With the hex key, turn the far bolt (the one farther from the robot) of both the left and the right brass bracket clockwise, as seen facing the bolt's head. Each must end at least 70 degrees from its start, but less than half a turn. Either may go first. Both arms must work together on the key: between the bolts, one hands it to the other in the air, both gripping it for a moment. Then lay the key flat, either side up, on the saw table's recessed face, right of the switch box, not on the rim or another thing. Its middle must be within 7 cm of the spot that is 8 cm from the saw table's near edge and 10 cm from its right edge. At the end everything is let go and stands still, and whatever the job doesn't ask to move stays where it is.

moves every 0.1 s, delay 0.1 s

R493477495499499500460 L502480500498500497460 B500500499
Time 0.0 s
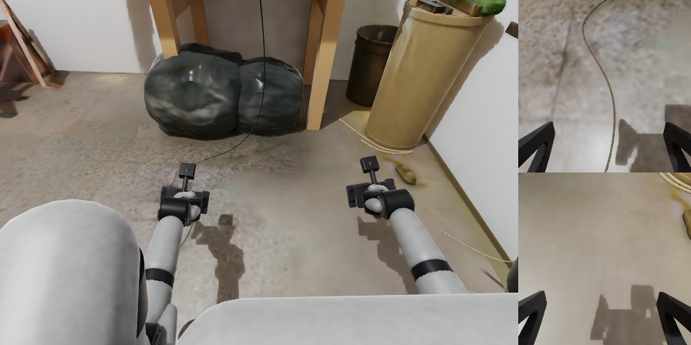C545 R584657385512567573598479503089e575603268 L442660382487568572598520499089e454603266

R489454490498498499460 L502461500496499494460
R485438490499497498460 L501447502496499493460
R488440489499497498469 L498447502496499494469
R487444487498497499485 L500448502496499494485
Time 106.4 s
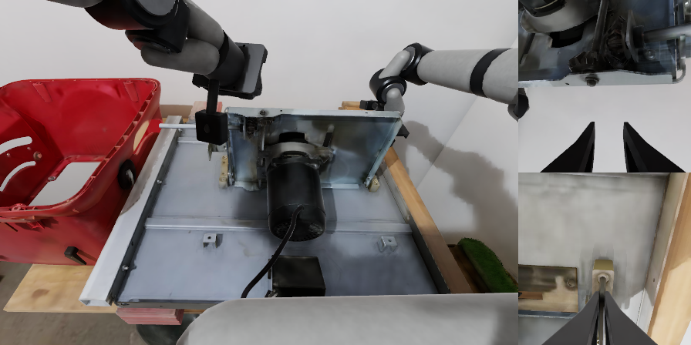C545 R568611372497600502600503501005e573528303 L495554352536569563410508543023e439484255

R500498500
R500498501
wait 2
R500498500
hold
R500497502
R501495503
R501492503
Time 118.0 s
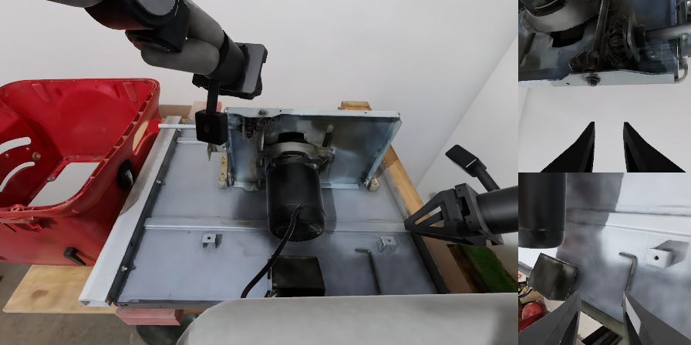C545 R559592306438574526578562511033e606505229 L495554352536569563410508543023e439484255

hold
hold
hold
hold
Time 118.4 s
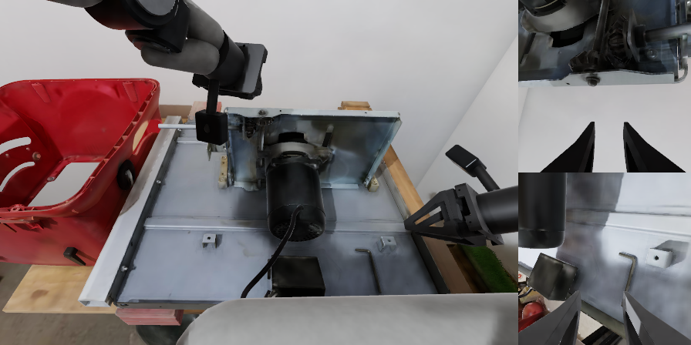C545 R559592306438574526578562511033e606505229 L495554352536569563410508543023e439484255

done
